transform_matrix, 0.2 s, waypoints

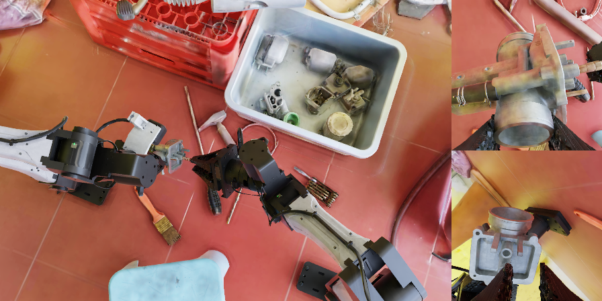R 130 61 146, -7 89 -44, -63 -39 -68, 22. L 95 144 166, 36 -29 -89, -13 -96 26, 34. Camera -32 -74 1146, 21 9 -97, 38 -93 0
right matrix: 0.777 -0.625 -0.068 0.130 -0.232 -0.385 0.893 0.061 -0.585 -0.678 -0.445 0.146; gripper: 0.022
left matrix: 0.925 -0.127 0.358 0.095 -0.018 -0.957 -0.291 0.144 0.379 0.262 -0.887 0.166; gripper: 0.034

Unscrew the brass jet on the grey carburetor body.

right matrix: 0.778 -0.624 -0.069 0.128 -0.233 -0.390 0.891 0.049 -0.583 -0.677 -0.449 0.154
left matrix: 0.934 -0.125 0.335 0.094 -0.026 -0.958 -0.287 0.142 0.356 0.259 -0.898 0.164; gripper: 0.000
